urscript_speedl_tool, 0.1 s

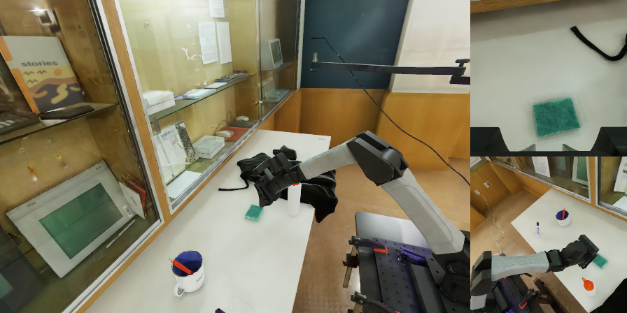R 78 612 751, -60 69 42, 59 2 81, 32. Camera 707, -3 46 89, 100 7 0

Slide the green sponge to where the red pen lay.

speedl(in_tool([-0.003, 0.018, 0.022, -0.03, -0.05, 0.02]), a=5)
rq_move(145)
